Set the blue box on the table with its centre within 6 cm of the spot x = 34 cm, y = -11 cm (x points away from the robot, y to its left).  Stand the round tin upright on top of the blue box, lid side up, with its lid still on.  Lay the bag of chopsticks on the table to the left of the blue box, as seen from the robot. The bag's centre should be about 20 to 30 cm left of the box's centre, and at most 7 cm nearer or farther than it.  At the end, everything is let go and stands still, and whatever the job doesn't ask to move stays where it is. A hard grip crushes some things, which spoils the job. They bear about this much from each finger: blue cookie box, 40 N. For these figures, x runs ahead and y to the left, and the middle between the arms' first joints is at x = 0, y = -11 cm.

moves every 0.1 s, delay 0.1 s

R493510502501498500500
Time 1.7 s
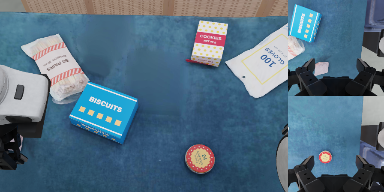C565 R567644287500600498495498400085e561557171 L443642296501600500497500400085e436557177

R487520505502496500500
R475539509501494500500
R469548512500493500500
R465553514500491500500
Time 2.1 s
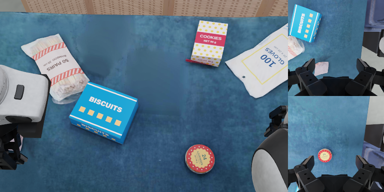C565 R560655289501600500502500400085e562555176 L443642296501600500497500400085e436557177

R465552514501491501500
R466552513500492501500
R466553514500492500500
R466552514500492500500
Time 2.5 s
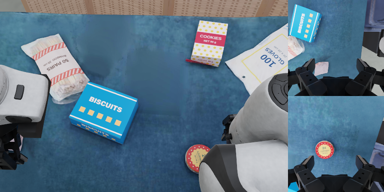C565 R545677295500600500515500401085e561550198 L443642296501600500497500400085e436557177

R466549514501492500500
R473541512500493500500
R477534510500495500500
R486522507500497500500
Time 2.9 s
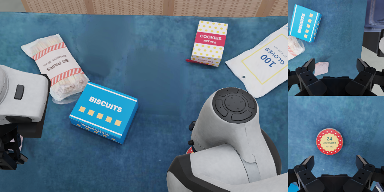C565 R532697299500600499526499404085e557551222 L443642296501600500497500400085e436557177

R490514505501497500500
R496505502
R498502501
hold
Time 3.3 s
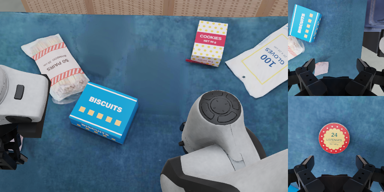C565 R529702301500600500530500405085e555553231 L443642296501600500497500400085e436557177

hold
R500509501
R501517501
R502523502
R503522504
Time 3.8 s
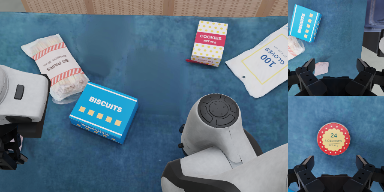C565 R529706301500600500530500405085e555555234 L443642296501600500497500400085e436557177

R502520504
R503520503
R507516504
R511511506
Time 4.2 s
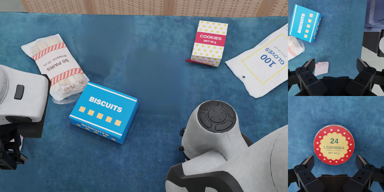C565 R531715302500600500530500404085e554559243 L443642296501600500497500400085e436557177

R513504506
R512502505
R509501503
R507501503
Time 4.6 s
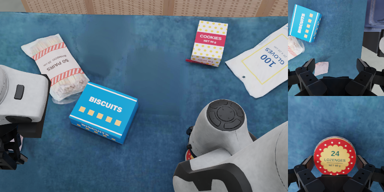C565 R536716304500600500529500404085e555560246 L443642296501600500497500400085e436557177

R503501501500500500460
R502502501500500500460
R500502500500500500460
R500502500500500500460
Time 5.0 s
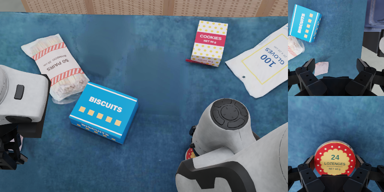C565 R537716304500600500529500404076e556560246 L443642296501600500497500400085e436557177

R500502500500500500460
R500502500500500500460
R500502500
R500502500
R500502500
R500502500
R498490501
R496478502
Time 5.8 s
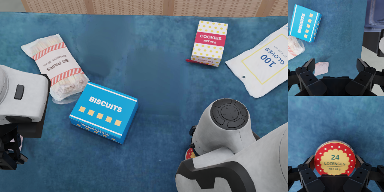C565 R537716304500600500529500404076e556559245 L443642296501600500497500400085e436557177

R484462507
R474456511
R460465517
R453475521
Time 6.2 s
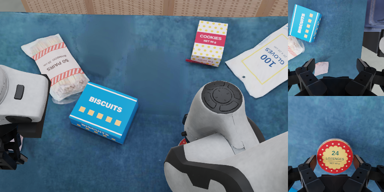C565 R529702309500600501530501404071e555555236 L443642296501600500497500400085e436557177

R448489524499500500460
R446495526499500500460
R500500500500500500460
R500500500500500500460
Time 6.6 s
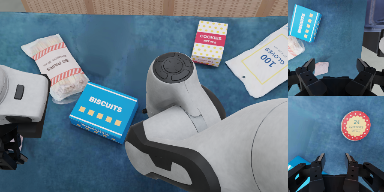C565 R509697317500600500530500405037e551557240 L443642296501600500497500400085e436557177

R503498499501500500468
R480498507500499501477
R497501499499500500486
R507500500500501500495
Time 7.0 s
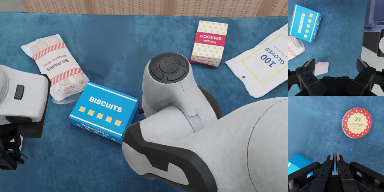C565 R508697317499600500530501405003e551558240 L443642296501600500497500400085e436557177

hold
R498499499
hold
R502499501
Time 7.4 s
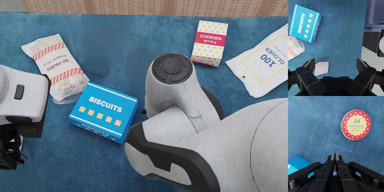C565 R509697317499600501529501404002e551557240 L443642296501600500497500400085e436557177

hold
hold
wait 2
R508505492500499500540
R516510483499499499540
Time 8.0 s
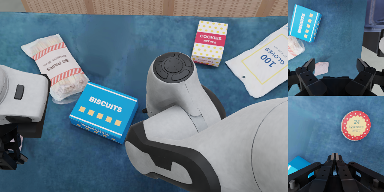C565 R510697317500600500530500405003e551557239 L443642296501600500497500400085e436557177

R523514477500500499540
R523514478501501500540
R518510483501500500540
R513507488501500500540
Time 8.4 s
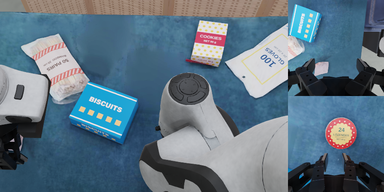C565 R518702308500600499529499404035e552556237 L443642296501600500497500400085e436557177

R505502497501500500540
R502501499501500500537
R500501501500500500528
R500501501500500500520
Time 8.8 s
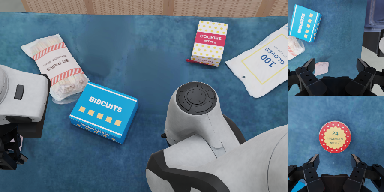C565 R520703306500600500530500404069e553556236 L443642296501600500497500400085e436557177

R500501501500500500512
hold
hold
hold
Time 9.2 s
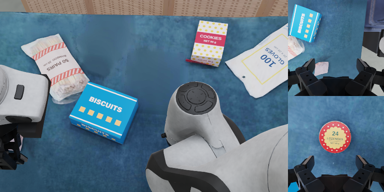C565 R520703306500600500530500404085e553556237 L443642296501600500497500400085e436557177

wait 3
R502509500
R504518501
R505525501
R505524502
R507519503
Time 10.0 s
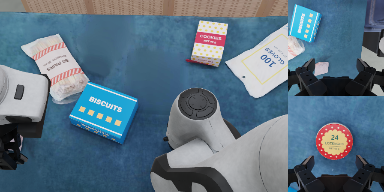C565 R522711306500600499530499404085e553559243 L443642296501600500497500400085e436557177

R510515504
R513508506
R514503506
R512500504
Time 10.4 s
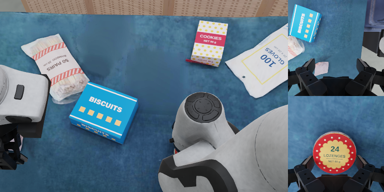C565 R526717308500600500529500404085e553562248 L443642296501600500497500400085e436557177

R510500502
R504500501500500500460
R501500500500500500460
R500500500500500500460
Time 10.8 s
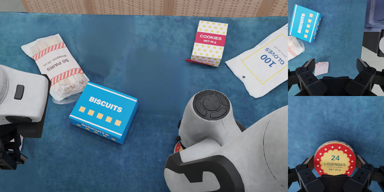C565 R529717309500600500529500404079e554562249 L443642296501600500497500400085e436557177

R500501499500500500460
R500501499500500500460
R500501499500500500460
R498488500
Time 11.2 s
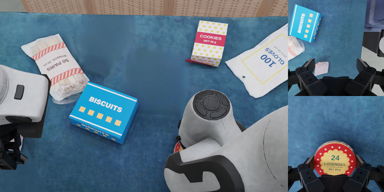C565 R529717309500600500529500404076e554561248 L443642296501600500497500400085e436557177

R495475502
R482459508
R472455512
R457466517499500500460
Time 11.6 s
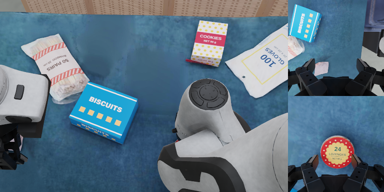C565 R524705311500600501530501404064e554558242 L443642296501600500497500400085e436557177

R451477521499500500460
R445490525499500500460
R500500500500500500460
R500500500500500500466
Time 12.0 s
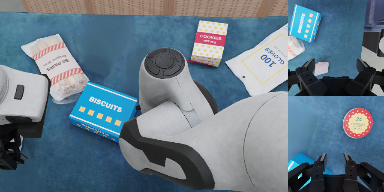C565 R505697319500600500530500405030e550558242 L443642296501600500497500400085e436557177

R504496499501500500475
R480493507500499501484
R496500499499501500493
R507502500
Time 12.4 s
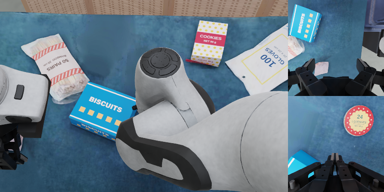C565 R505696319500600500530500405002e550559242 L443642296501600500497500400085e436557177

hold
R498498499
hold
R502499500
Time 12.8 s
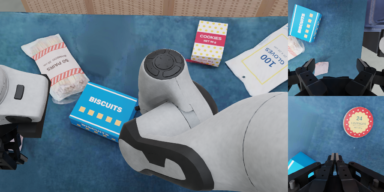C565 R506697319499600501530501405002e550559242 L443642296501600500497500400085e436557177

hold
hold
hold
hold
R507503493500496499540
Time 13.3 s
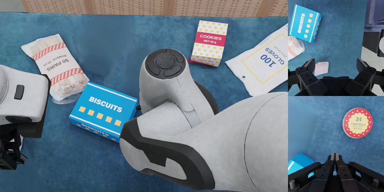C565 R506697319499600500530501405002e550558241 L443642296501600500497500400085e436557177

R514507486499492499540
R521510481500490499540
R522510481501489500540
R521510480501490500540
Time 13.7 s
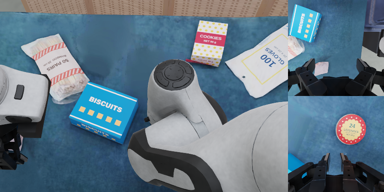C565 R512700313500600499541499409026e552557239 L443642296501600500497500400085e436557177

R520510480500490500540
R515507486500493500540
R511505491501496500537
R504502496501497500529
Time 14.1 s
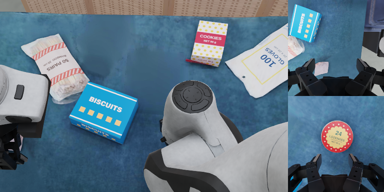C565 R519703306501600499552499415061e553556237 L443642296501600500497500400085e436557177

R502501499500499500520
R500500502500500500512
R500500501
hold
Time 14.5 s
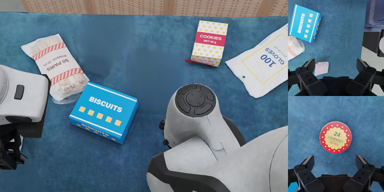C565 R520703305500600500553500415085e554556236 L443642296501600500497500400085e436557177

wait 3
R501509501
R503517502
R504524503
R503524504
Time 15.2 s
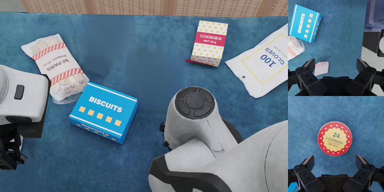C565 R521708305501600499553499416085e553557240 L443642296501600500497500400085e436557177

R503521504
R504519505
R509513507
R511507508
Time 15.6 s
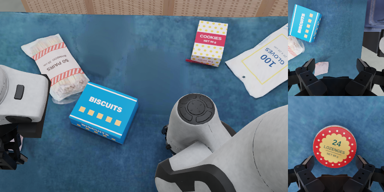C565 R523717306501600499553499415085e553562248 L443642296501600500497500400085e436557177

R510502508
R509501507
R507501505
R506501504
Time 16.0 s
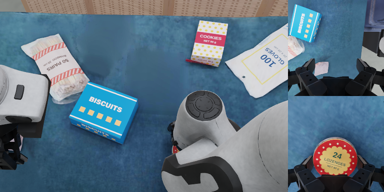C565 R527718309501600500553499415085e554563251 L443642296501600500497500400085e436557177

R503500502500500500460
R500500501500500500460
R499500500500500500460
R500500500500500500460
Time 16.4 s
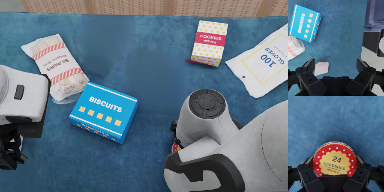C565 R528718310501600500553500415076e554563251 L443642296501600500497500400085e436557177

R500500500500500500460
R500500500500500500460
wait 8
R500498500
R500496500
R500494500
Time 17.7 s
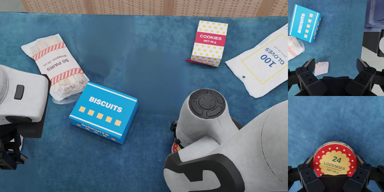C565 R528718310501600500553499415076e554563251 L443642296501600500497500400085e436557177

R500492500
R500494499
R501497499
hold
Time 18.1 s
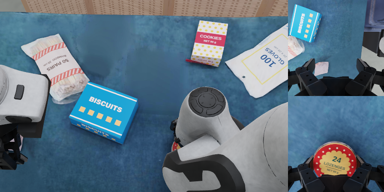C565 R528716310501600500553499415076e555562249 L443642296501600500497500400085e436557177

hold
hold
hold
hold
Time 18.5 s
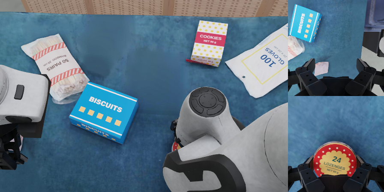C565 R528716310501600500553499415076e555562249 L443642296501600500497500400085e436557177

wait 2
R498491501
R497483501
R490475504
R485475506
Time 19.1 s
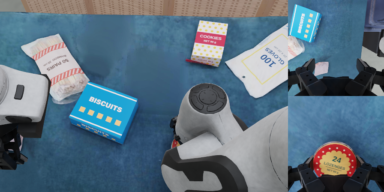C565 R527711311501600500553500415076e555560246 L443642296501600500497500400085e436557177

R473474511
R468473515
R458479518
R455487520
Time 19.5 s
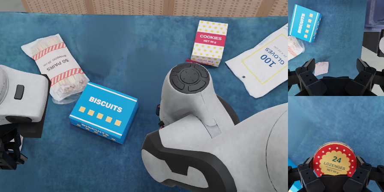C565 R515700316500600500554500416076e553558241 L443642296501600500497500400085e436557177

R451497523
R451501525
R450502525
R450502524
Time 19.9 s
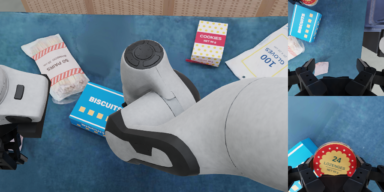C565 R495697325500600500554500416076e547563248 L443642296501600500497500400085e436557177

R455501522
R461502521
R469503518
R473504515
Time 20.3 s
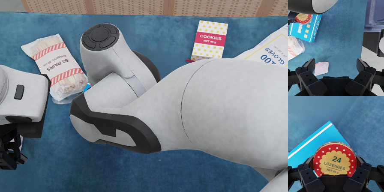C565 R476698333500600500553500416076e540571257 L443642296501600500497500400085e436557177

R481511511
R487517508
R495518505
R498513503
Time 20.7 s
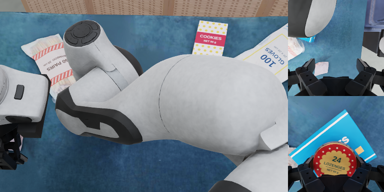C565 R469702337500600499553499415076e536577261 L443642296501600500497500400085e436557177

R500504502
hold
hold
hold
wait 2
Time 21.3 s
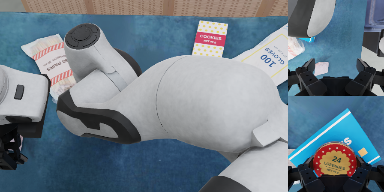C565 R469704338500600499553499415076e535579262 L443642296501600500497500400085e436557177

hold
hold
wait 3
R500501500500500500514
R500501500500500500509
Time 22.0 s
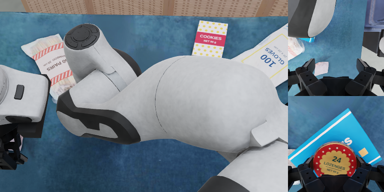C565 R469704338501600500553499415076e535579262 L443642296501600500497500400085e436557177

R500501500500500500509
hold
hold
hold
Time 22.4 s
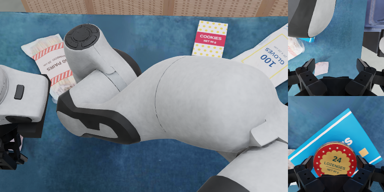C565 R469705338501600500553499415085e535579262 L443642296501600500497500400085e436557177

R500492500 L500500500500501501500
R500483500 L500500500499503501500
R501468499
R501459497
R515463492
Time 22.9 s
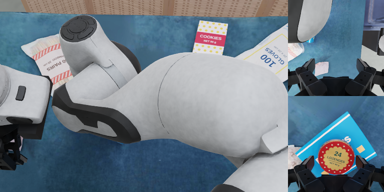C565 R469696338501600501553500415085e536575259 L443642296500600500495500400085e436557178

R528471487499502500500
R543484482499503501500 L502507510500505500500
R547488480500503501500 L504515518500510500500
R554491476500503501500 L507528533500516500500
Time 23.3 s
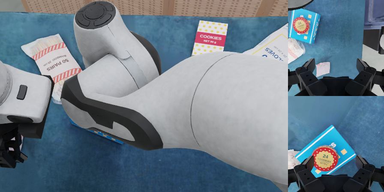C565 R481685334501600500550499413085e543565250 L443643298500600500490500401085e436555182

R556489475500504501500 L509534541500521500500
R558488475500504501500 L511537547500523500500
R558488476500504501500 L510537547500523500500
R556490476500504501500 L510536547501523500500
